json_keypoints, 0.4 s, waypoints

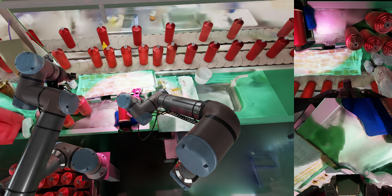R 351 -30 118, 37 -40 -84, 66 75 -6, 45. L 372 373 410, 47 1 -88, 0 100 2, 0. Camera -171 -8 1072, 52 -2 -86, -6 -100 -1
{"right": {"points": [307.3, 17.7, 218.9, 329.8, -54.0, 119.9, 372.8, -5.7, 115.9]}, "left": {"points": [315.8, 371.2, 515.4, 372.5, 383.0, 409.8, 372.4, 362.6, 409.4]}}

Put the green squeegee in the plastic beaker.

{"right": {"points": [480.8, -90.5, 235.4, 486.6, -146.8, 128.9, 497.1, -125.7, 121.2]}, "left": {"points": [315.8, 371.2, 515.4, 372.5, 382.8, 409.8, 372.4, 362.8, 409.5]}}
